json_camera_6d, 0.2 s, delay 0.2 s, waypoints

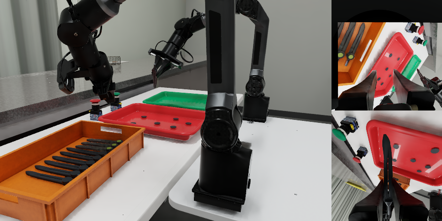R -36 -141 994, -50 82 -27, 86 44 -25, 12. L -153 -46 713, 10 58 81, -22 -78 59, 31. Camera 293, 0 -96 -27
{"right": {"position": [-0.036, -0.141, 0.994], "rotation": [0.084, 0.354, 0.931, 0.863, 0.442, -0.246], "gripper": 0.012}, "left": {"position": [-0.153, -0.046, 0.713], "rotation": [-0.971, 0.236, -0.049, -0.218, -0.777, 0.590], "gripper": 0.031}}

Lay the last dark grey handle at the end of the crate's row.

{"right": {"position": [-0.044, -0.163, 0.937], "rotation": [-0.073, 0.499, 0.863, 0.799, 0.548, -0.249], "gripper": 0.004}, "left": {"position": [-0.122, -0.078, 0.762], "rotation": [-0.882, 0.470, 0.032, -0.401, -0.784, 0.474], "gripper": 0.032}}
